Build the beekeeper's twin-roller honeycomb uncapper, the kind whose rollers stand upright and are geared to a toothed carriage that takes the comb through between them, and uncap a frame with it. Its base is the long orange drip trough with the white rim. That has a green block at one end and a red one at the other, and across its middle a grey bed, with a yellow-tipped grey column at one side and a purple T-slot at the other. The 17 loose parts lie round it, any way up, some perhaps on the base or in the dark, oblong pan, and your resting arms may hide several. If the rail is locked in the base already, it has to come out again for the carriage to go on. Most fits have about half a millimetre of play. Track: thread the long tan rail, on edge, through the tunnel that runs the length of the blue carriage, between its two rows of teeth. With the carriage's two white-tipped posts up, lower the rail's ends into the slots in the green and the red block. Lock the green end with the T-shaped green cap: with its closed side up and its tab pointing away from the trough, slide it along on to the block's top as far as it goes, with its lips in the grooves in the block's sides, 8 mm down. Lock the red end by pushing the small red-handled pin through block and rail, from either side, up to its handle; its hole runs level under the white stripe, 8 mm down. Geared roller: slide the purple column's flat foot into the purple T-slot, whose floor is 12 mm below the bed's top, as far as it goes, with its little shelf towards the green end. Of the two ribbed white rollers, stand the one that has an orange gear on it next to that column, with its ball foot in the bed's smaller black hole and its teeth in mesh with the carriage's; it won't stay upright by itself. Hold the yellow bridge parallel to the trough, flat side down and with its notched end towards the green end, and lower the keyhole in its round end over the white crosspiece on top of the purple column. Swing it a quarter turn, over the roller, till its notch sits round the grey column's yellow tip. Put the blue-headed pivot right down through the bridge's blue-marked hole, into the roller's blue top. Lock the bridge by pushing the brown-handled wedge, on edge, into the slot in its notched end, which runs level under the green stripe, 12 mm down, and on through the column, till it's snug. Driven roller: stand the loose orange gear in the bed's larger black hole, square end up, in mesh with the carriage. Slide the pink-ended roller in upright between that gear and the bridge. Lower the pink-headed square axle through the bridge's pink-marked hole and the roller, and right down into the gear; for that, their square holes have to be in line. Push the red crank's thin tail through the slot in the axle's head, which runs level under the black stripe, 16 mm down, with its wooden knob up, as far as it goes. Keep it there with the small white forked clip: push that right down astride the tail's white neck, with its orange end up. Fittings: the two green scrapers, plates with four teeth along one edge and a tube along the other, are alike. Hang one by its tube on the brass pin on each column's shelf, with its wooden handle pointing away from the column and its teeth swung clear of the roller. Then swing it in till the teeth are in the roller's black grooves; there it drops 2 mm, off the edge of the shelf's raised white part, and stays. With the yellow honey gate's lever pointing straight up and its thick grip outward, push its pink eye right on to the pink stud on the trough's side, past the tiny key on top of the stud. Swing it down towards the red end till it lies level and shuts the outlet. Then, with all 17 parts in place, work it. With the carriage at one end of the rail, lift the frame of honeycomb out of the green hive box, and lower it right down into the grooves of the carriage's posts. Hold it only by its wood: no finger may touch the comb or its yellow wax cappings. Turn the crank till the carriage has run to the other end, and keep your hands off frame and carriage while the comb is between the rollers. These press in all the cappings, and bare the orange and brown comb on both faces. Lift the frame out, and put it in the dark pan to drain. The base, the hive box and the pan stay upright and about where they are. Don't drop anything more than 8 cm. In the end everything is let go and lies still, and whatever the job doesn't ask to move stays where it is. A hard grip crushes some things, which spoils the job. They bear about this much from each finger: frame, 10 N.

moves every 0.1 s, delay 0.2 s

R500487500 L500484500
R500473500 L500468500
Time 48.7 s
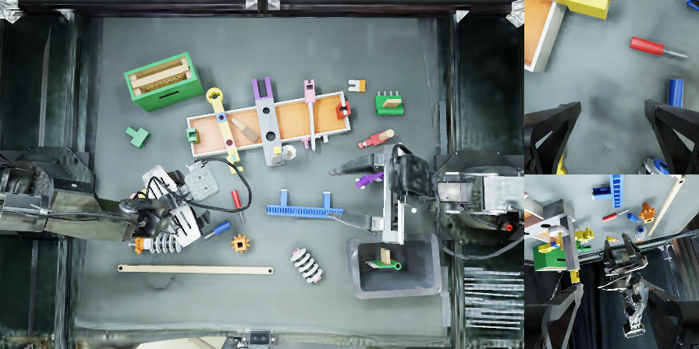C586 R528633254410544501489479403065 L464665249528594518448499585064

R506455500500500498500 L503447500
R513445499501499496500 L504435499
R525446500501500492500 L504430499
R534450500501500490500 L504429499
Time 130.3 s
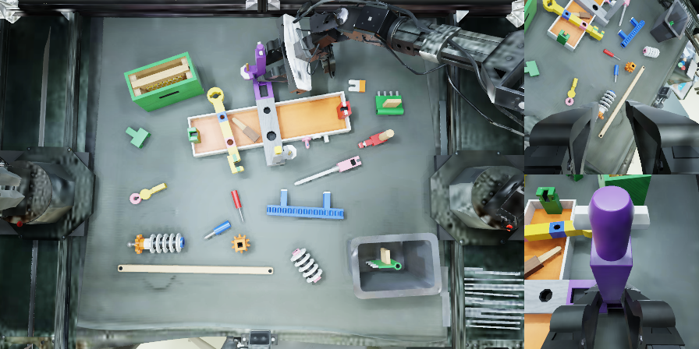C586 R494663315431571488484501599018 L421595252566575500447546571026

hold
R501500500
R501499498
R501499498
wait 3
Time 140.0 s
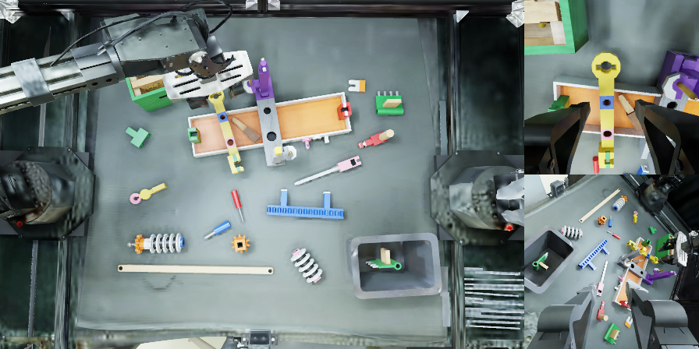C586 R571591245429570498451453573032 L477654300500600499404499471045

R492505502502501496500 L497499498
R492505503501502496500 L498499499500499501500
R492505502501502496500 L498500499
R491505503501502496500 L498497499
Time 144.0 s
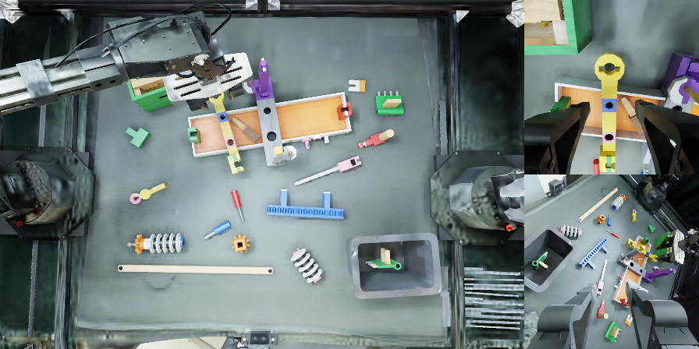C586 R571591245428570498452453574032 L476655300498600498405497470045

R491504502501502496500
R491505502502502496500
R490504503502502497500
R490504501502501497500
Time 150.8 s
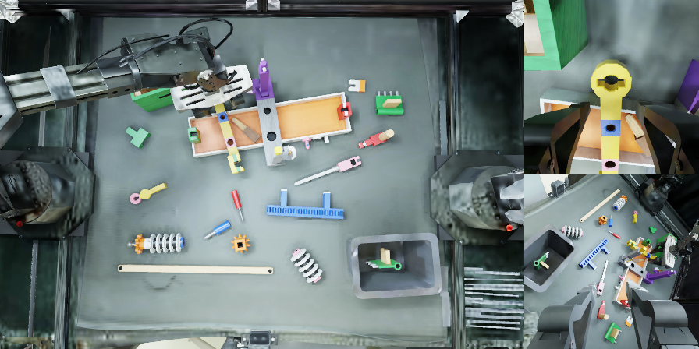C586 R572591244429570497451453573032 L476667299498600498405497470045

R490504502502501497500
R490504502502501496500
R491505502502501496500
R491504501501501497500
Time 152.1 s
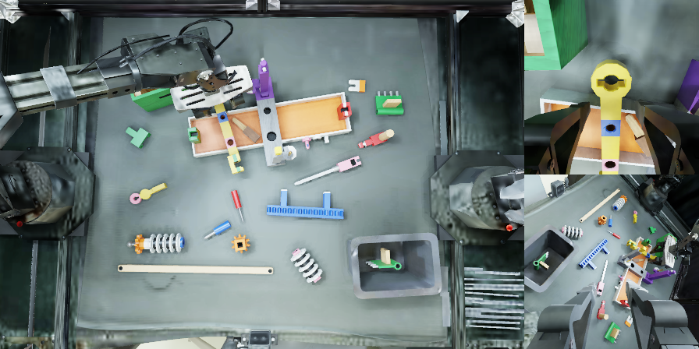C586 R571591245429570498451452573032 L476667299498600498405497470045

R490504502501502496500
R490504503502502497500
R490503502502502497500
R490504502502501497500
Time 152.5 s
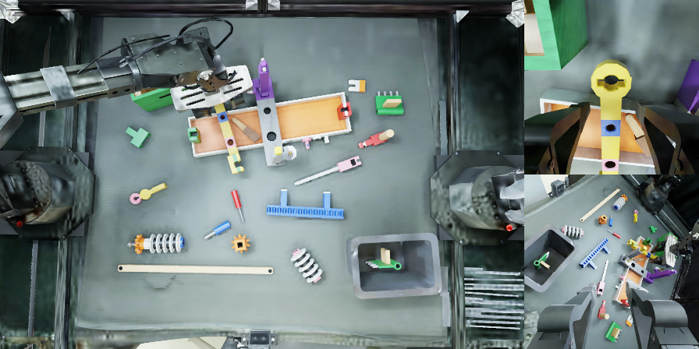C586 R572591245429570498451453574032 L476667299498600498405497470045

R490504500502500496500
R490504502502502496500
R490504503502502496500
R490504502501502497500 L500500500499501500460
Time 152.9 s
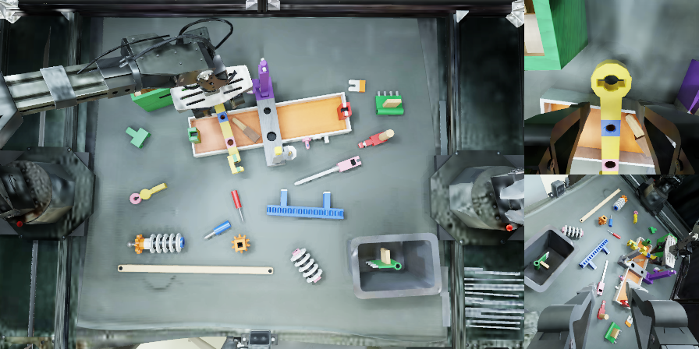C586 R571591245429570498451452573032 L476667299498600498405497470045

R490504502501502497500 L500500500499501500460
R490504502502502496500 L500500500500500500470
R491505502502501496500 L501498501500500499482
R491504501502501496500 L500498501500501500481
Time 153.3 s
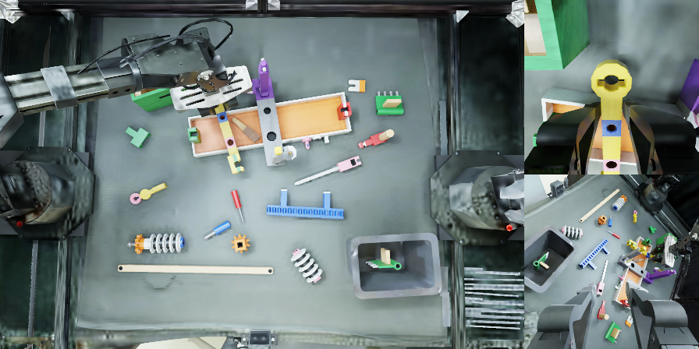C586 R571591245428570498452453574032 L475667299497600498405497470020

R490504502501502496500 L501498501500500499481
R490504502502502497500
R490504502502502497500 L501498501
R490504501502501497500
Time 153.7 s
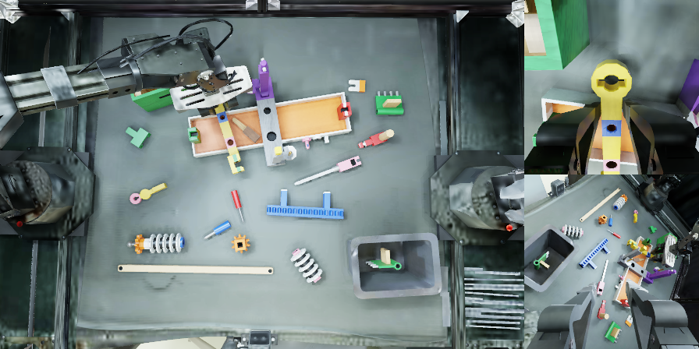C586 R571591245429570498452453574032 L475667299497600498405497470020

R491505500501501496500 L501498501
R491505501501501496500 L501498501
R491505502501502496500 L501498501
R490504503502502497500 L501498501
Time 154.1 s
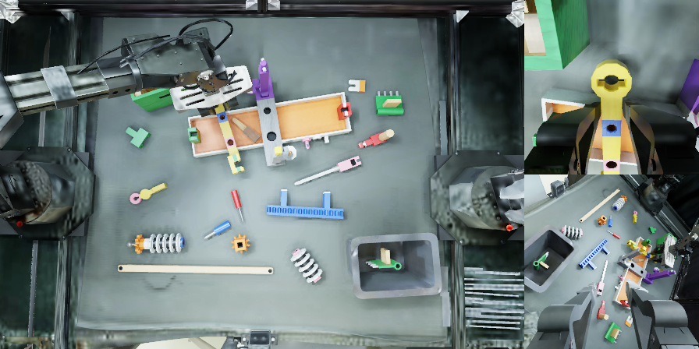C586 R572591244429570497451453573032 L475667299497600498405497470020

R490504502502502497500
R490504502502501497500 L501498501
R491505501502501496500
R491505502502501496500 L501498501
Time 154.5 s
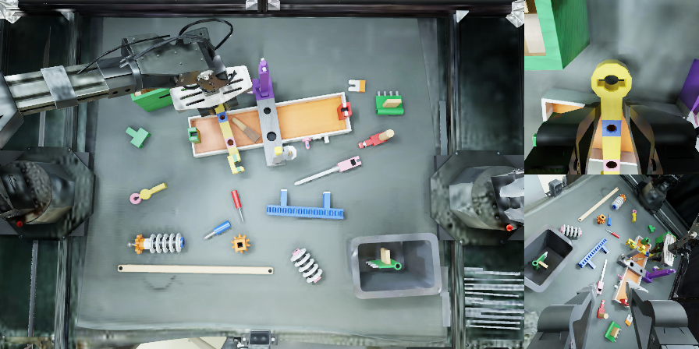C586 R571591245428570498451453573032 L475667299497600498405497470020

R490505501501501496500 L501498501
R490504502501502496500 L501498501
R490504503501503497500
R490504502502501497500
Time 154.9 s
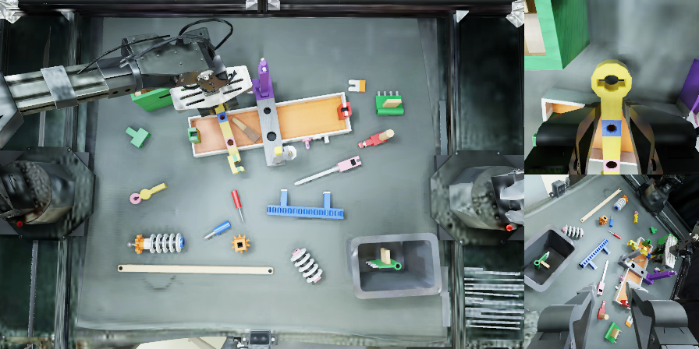C586 R572591245429570498451453573032 L475667299497600498405497470020

R490504501502501497500
R490505501501501496500
R490505501501501496500
R491505502502502496500
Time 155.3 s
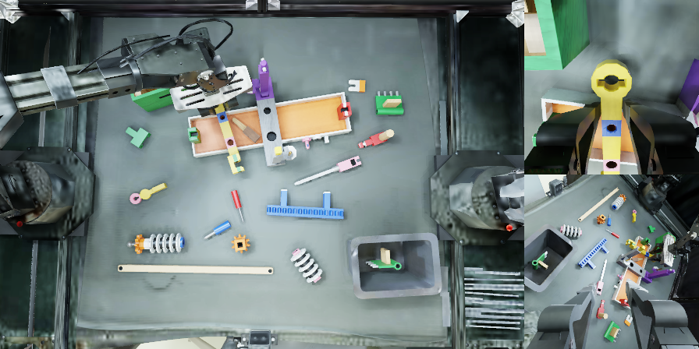C586 R571591244429570497451453573032 L475667299497600498405497470020

R490504503502502496500
R490504501502501496500
R490504502501502496500
R490504501501501497500
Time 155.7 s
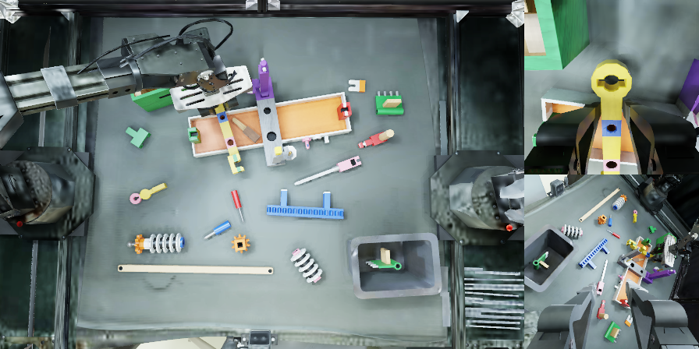C586 R571591245429570498451452573032 L475667299497600498405497470020

R490504501501501497500
R490504503502502497500
R490505503502502496500 L500498501
R491505502501502496500
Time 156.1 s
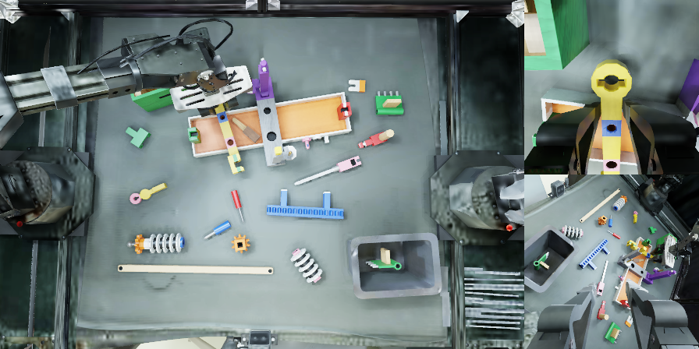C586 R571591245428570498451452573032 L475667299497600498405497470020

R491505501501501496500
R491505501501501496500
R490504502502502496500
R490504502502502496500 L500498501
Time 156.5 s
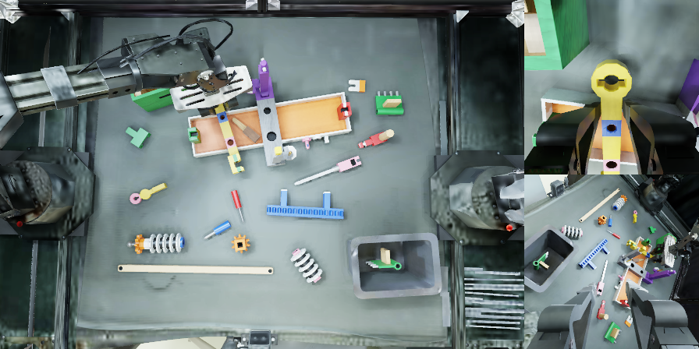C586 R571591244429570497451453573032 L475667299497600498405497470020

R491504501502501497500
R490504501502501497500
R490504502501502496500
R491505502501502496500
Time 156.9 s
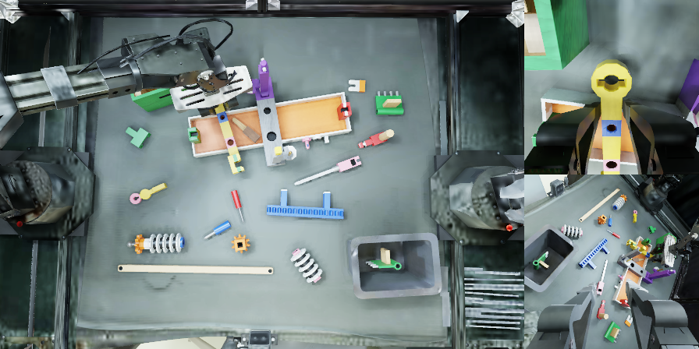C586 R571591245429570498451452573032 L475667299497600498405497470020

R490504502501502497500
R490504502502501497500
R490504502502501496500
R490504502502501496500
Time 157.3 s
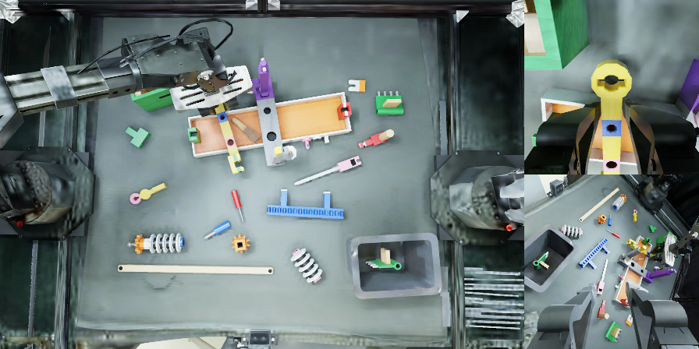C586 R571591245429570498451453574032 L475667299497600498405497470020

R490504502501502496500
R490504502501502496500
R490504502502502497500
R490504503502502497500 L500498501
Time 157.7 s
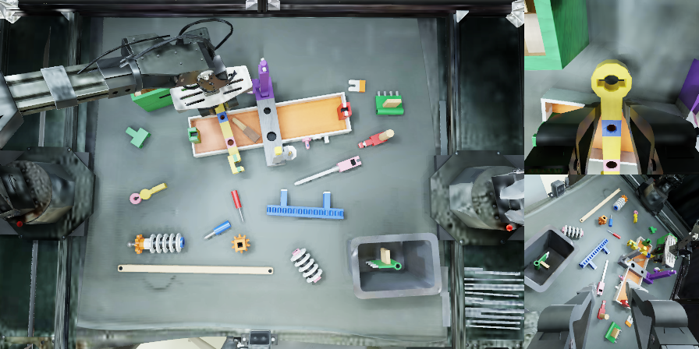C586 R572591244429570497451453573032 L475667299497600498405497470020

R490504501502501496500
R491505502502501496500
R491504502501502496500 L500483501
R491505502501502496500 L500468501
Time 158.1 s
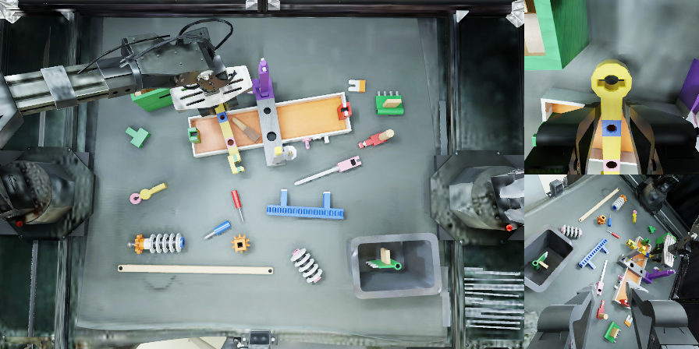C586 R571591245429570498451452573032 L475667299497600498405497470020

R490504502502502497500 L503449504501505499490
R490504502502501497500 L507436506501509498490
R490504501502501497500 L510440508501515498490
R491505502502501496500 L512447509502518498490
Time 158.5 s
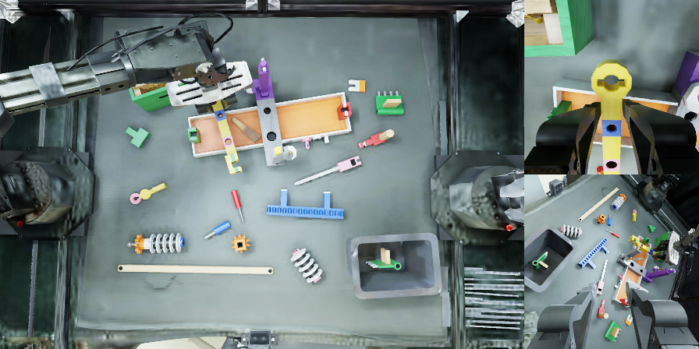C586 R571591245429570498451453573032 L476656298495600497403495475020

R491505502502502496500 L511455509502520498490
R491505502501502496500 L511461509502520499490
R490505501501501496500 L510467509501520499490
R490504501501501496500 L509472509501520499490
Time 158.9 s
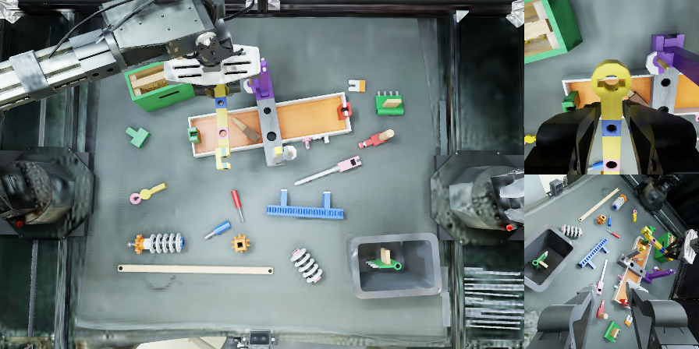C586 R571591245429570498451453573032 L480641300496600498400496499020

R490504503501502497500 L508474508501520499490
R490504502501502497500 L508475508501520500490
R490504502502502497500 L508476508501520500490
R490504502502502496500 L507477508501520499490
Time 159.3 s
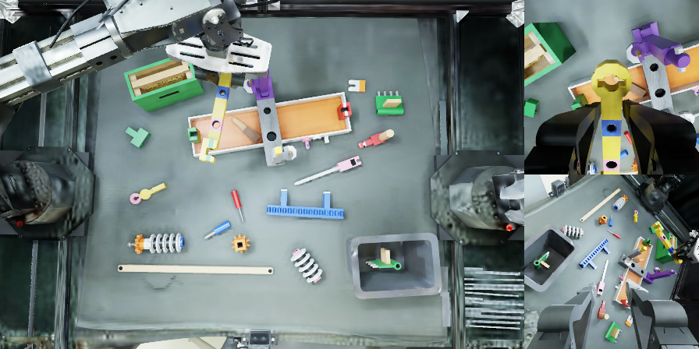C586 R571591245429570498451453573032 L483633302495600499403496526020

R491505501502500496500 L506478508501520499490
R491504502502501496500 L506479508501520499490
R490504503502502497500 L506480507501520499490
R490504502501502497500 L505481507501520499490
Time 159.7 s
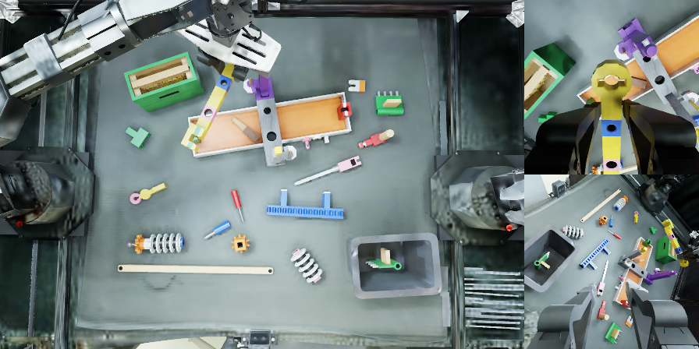C586 R572591244429570497451453573032 L485627303495600500414496550020

R490504502501502497500 L505482507501520499490
R490504502501502496500 L504483507501520499490
R490504502502501496500 L504485507501520499490
R490504502502501496500 L504485507501520498490
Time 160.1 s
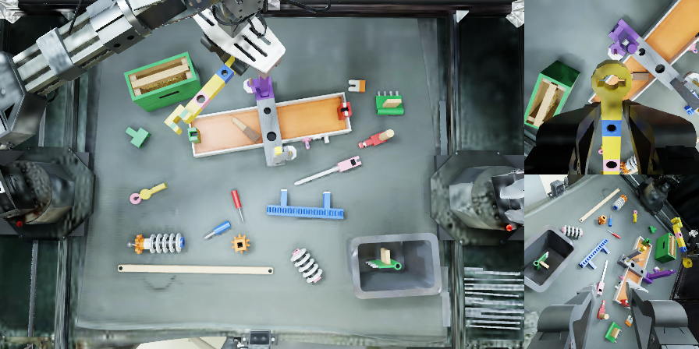C586 R571591244429570497451453574032 L487622304495600500430496571020

R490504502502502496500 L504487507501520498490
R490504502502502497500 L504487507501519498490
R490504501502501497500 L504490507501519498490
R490504501502501496500 L504492507501520499490
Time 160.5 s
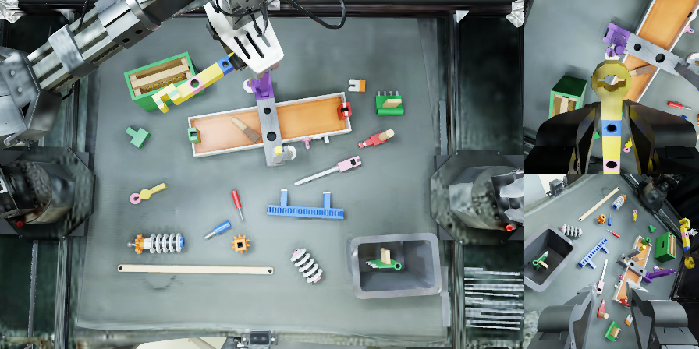C586 R571591245429570498452453574032 L488620306496600501451497587020

R491505502502502496500 L505497508501520498490
R491505502501502496500 L505502508501520498490
R491505502501502496500 L504508507501514498490
R490504502501502496500 L503512507501508498490
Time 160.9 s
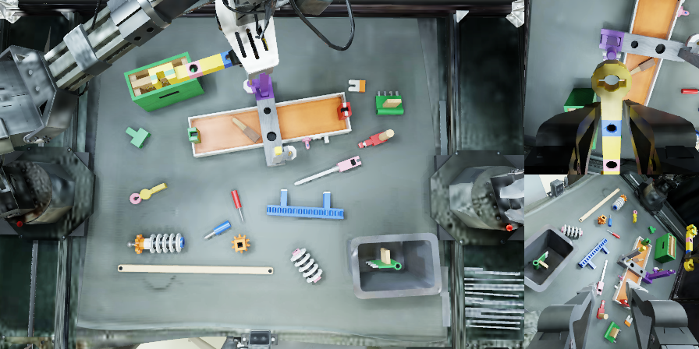C586 R571591244429570497451453573032 L490620307496600502476497597020

R490504502502502497500 L501513506501504499490
R490504502502502497500 L499508505501503499490
R490504501502501497500 L498501504
R490504501502501496500 L498499504
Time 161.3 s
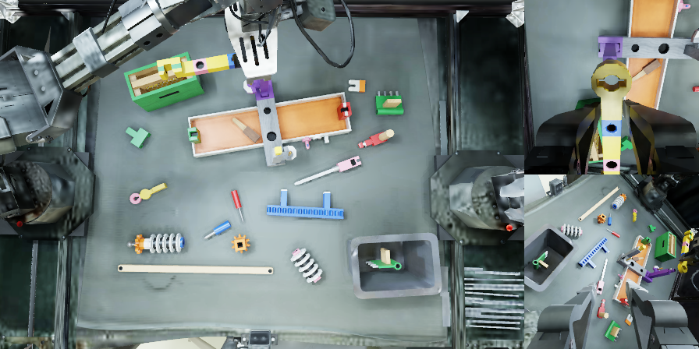C586 R571591245429570498452453574032 L491627308496600502484498599020

R491505501501501496500 L497498504
R491504502501502496500 L497498504
R490504503501503496500 L497496504
R490504502502502497500 L497492504502500497490
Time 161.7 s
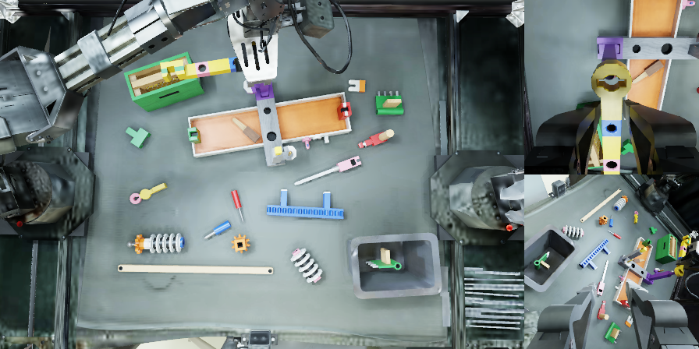C586 R572591245429570498451453573032 L491631308495600501485498599020

R490504501502501497500 L497491504502500497490
R490504500502500497500 L497491504502500497490
R490504501502501496500 L498490504502500498490
R490504502501502496500 L498488504502500498490
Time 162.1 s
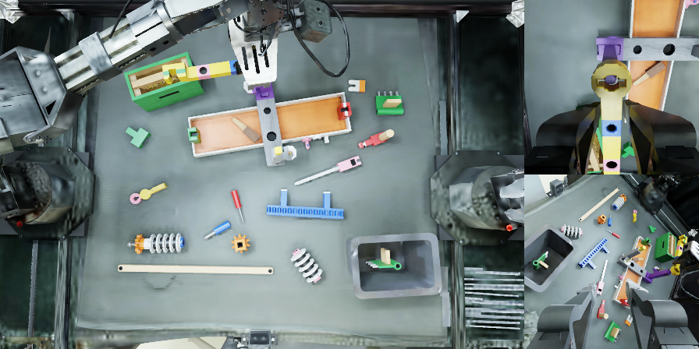C586 R571591245429570498451452573032 L491633308496600502485498599020

R491504502501502496500 L498488503
R490504503502502497500 L498488503502500497490
R490504502502502497500 L498488503502500497490
R490504502502501497500 L498487503
